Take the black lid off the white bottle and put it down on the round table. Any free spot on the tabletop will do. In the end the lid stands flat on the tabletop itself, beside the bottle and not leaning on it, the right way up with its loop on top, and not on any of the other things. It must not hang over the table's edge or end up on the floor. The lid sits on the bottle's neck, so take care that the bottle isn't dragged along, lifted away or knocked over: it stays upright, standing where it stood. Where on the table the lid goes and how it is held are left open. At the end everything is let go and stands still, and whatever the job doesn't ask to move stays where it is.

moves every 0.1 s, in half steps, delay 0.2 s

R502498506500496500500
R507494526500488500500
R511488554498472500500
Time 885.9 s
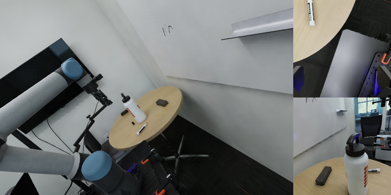C521 R396552445502600502565500424085

R518484592498454500500
R522482629498438500500
R524486665498422500500
R521496695498410500500
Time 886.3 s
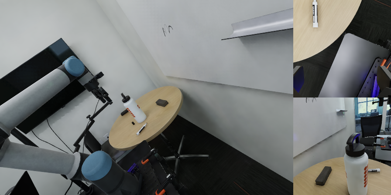C521 R397550451502600502573500431085

R516512720496400500500
R506530736496396502500
R496548740496394502500
R486564736496396502500
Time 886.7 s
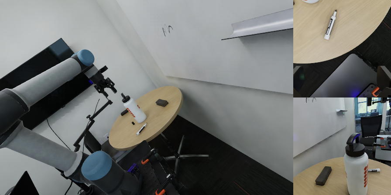C521 R400549473502600502592499461085

R476576721498404502500
R471580697498414502500
R470576663498428500500
R473562619498446500500
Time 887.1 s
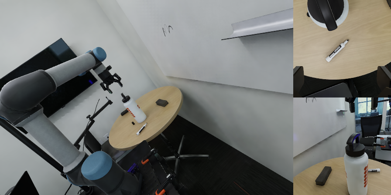C521 R399555501501600501600499503085

R480542577498466500500
R487528544498480500500
R493516522498490500500
R496510510
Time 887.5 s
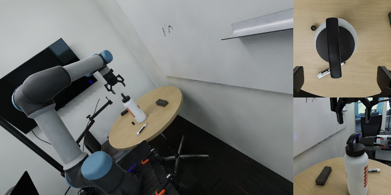C521 R396563517500600500596500527085

R496506504
R498504502
R498504500
hold
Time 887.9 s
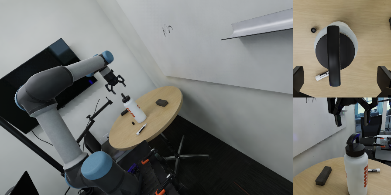C521 R396564519500600500596500530085

hold
hold
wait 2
R494510500500498500465
R488520504500498500465
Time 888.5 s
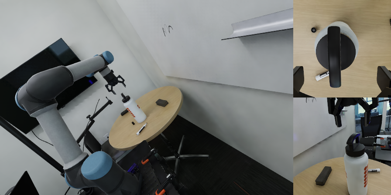C521 R396564519500600499595500530085

R482530506502496500465
R482532508
R486538506500498500460
R490542504500498500471
